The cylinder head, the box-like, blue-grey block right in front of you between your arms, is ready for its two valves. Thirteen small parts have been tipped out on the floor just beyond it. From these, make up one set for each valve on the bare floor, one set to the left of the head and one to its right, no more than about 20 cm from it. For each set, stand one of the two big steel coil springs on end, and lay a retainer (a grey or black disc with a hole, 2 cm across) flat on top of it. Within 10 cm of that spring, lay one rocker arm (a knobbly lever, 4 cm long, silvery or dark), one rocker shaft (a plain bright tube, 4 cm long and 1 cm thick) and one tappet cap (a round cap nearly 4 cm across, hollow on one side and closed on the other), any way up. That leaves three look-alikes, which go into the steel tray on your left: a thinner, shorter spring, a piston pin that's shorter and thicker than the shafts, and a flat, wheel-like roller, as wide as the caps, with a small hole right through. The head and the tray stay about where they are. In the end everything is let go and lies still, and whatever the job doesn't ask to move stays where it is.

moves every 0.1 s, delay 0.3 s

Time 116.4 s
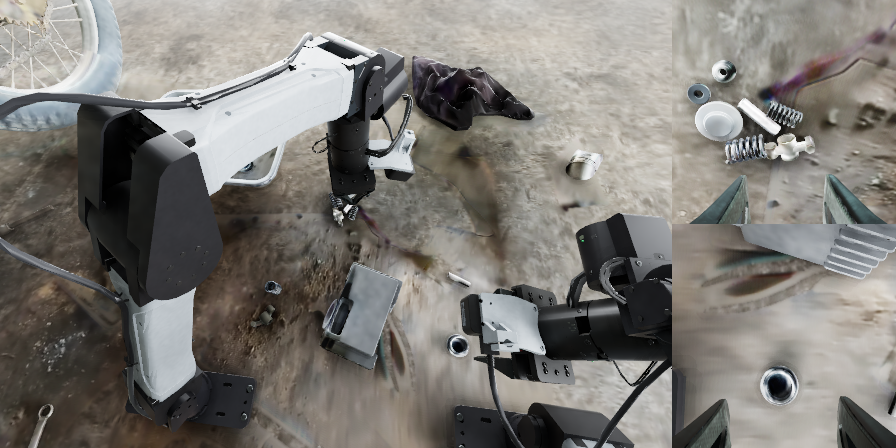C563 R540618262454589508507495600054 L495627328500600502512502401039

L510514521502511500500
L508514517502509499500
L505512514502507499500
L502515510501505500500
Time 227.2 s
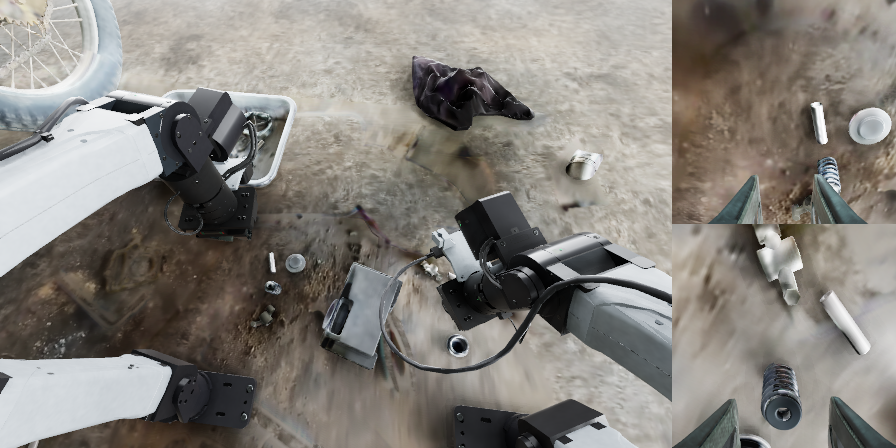C563 R541634278498600509591498542045 L448624298499600499600501502028

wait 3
R499479504504499501500
R497459508508499502500
R497439510509499502500
R498428513509499503500
R516438507508499501500
R533449504508499501500
R542470498506498500500
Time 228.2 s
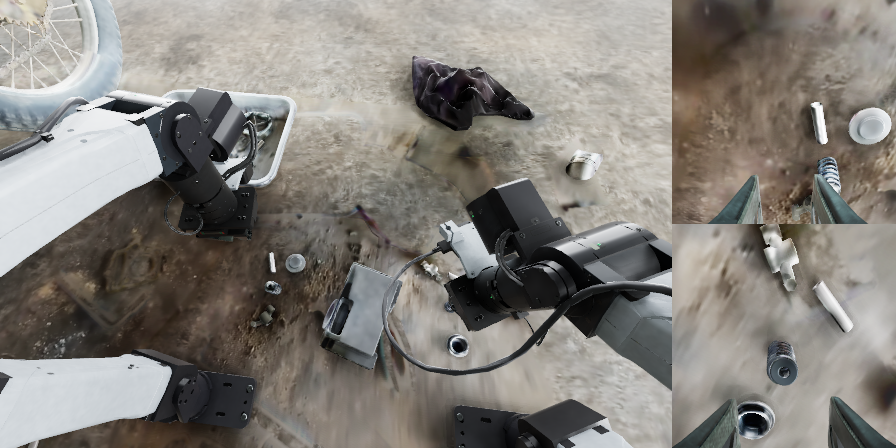C563 R541623277498599511591498542045 L448624298499600499600501502028

R538485495504495500500
R524494495502492500500
R518487500504491500500
R517480503507492499500
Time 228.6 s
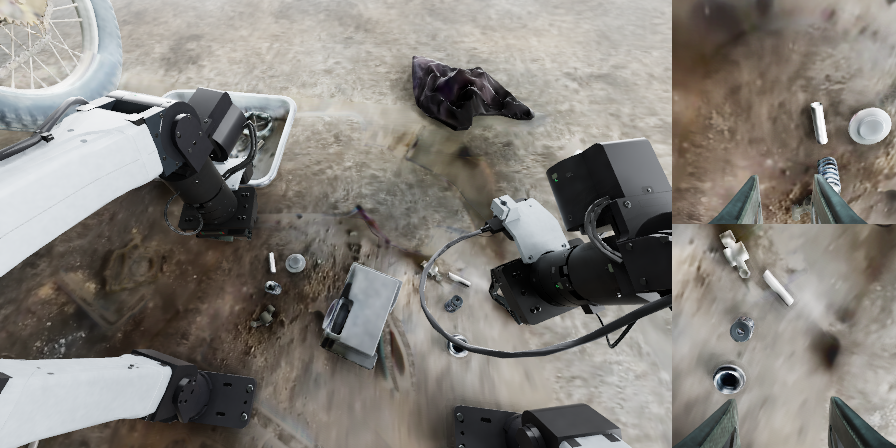C563 R553610277499599515593495536045 L448624298499600499600501502028

R511484504506494500500
R504491504504494501500
R499498502500495501500
R498501502499497502500
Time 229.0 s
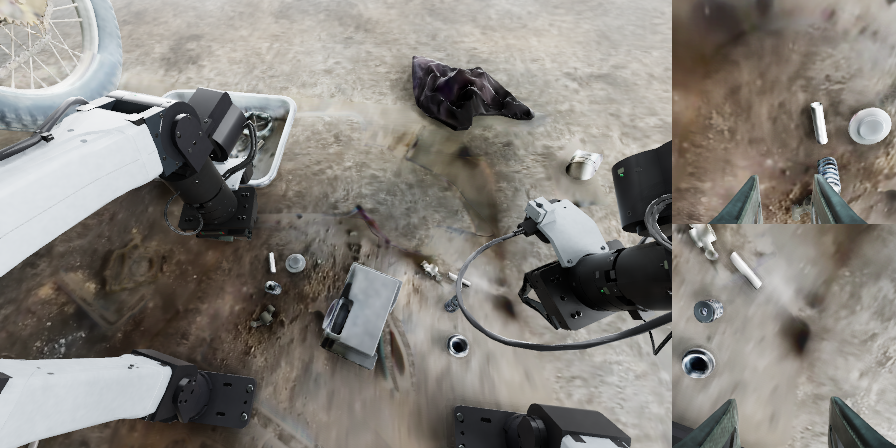C563 R561608276500599516592494538045 L448624298499600499600501502028

R498504501498498502500
R498503501
R498504500498499502500
R498506499497499502500
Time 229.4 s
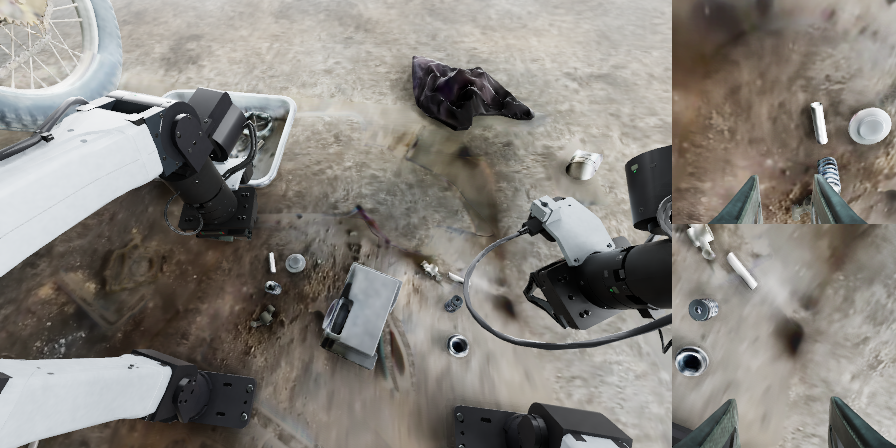C563 R561608276499599516591494541045 L448624298499600499600501502028

R498506499
R498504499
R498502500
hold
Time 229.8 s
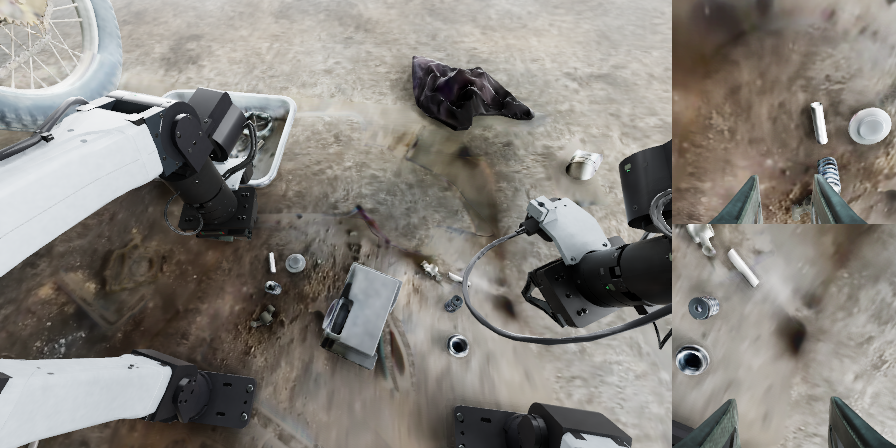C563 R561609276499599513591496541045 L448624298499600499600501502028

hold
hold
hold
hold
hold
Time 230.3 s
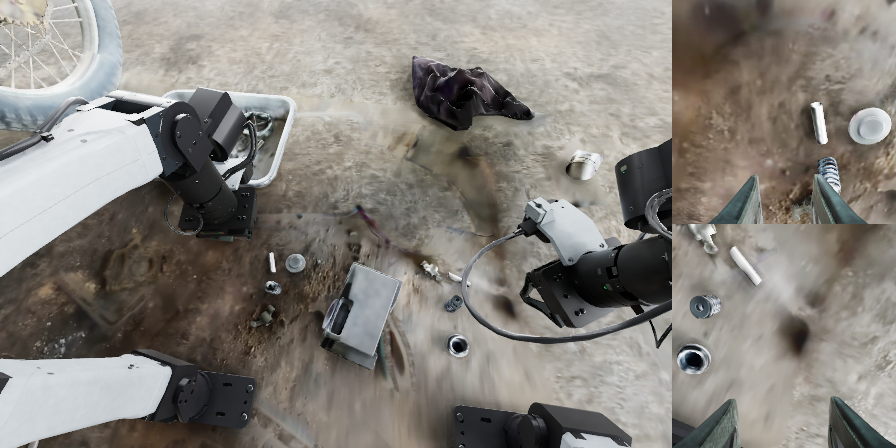C563 R561610276498599513591497542045 L448624298499600499600501502028

hold
hold
hold
hold
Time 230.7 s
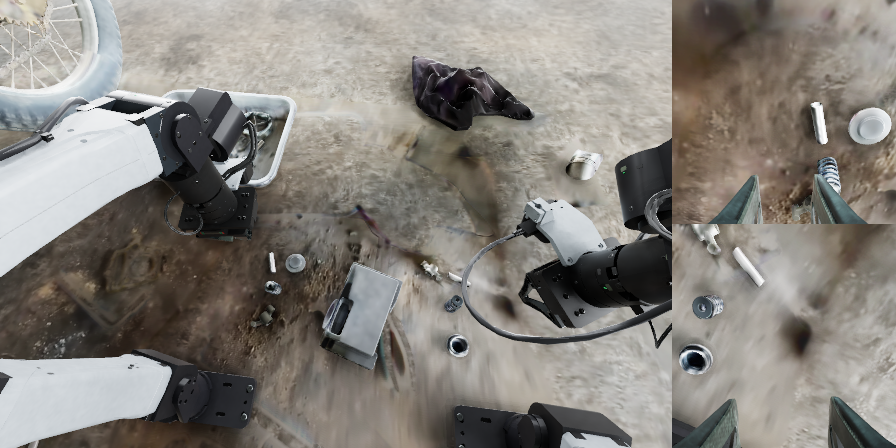C563 R561610276497599513591497542045 L448624298499600499600501502028

hold
hold
hold
hold
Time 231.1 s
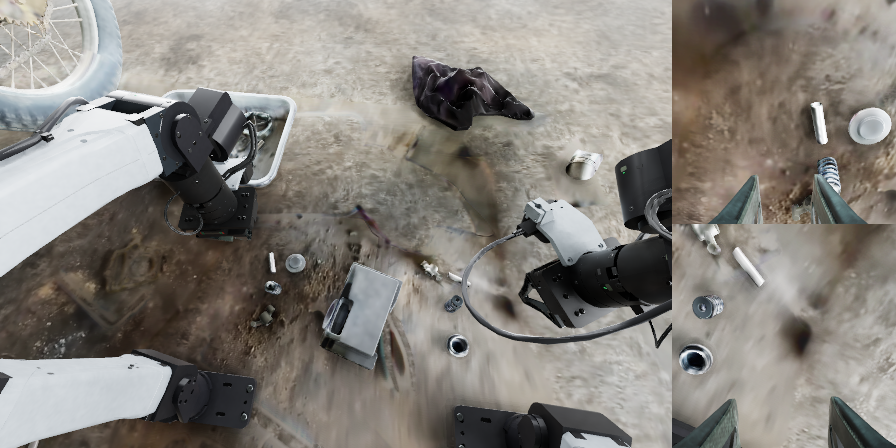C563 R561610276497599513591497542045 L448624298499600499600501502028

hold
hold
hold
hold
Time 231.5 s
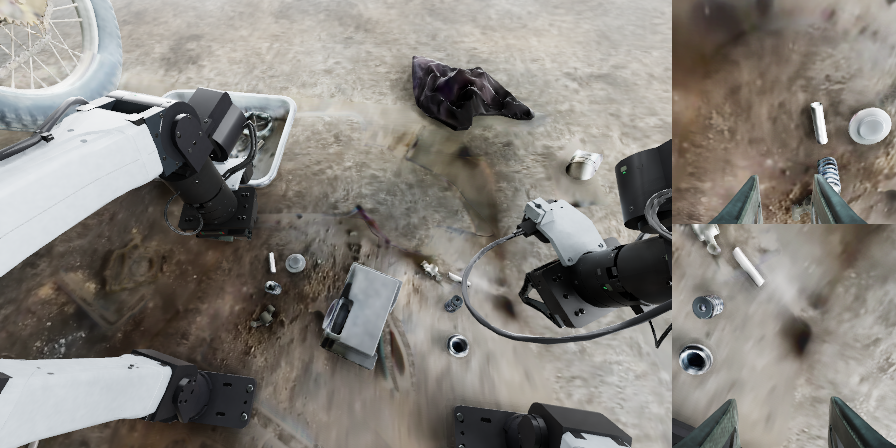C563 R561610276497599513591497542045 L448624298499600499600501502028

done
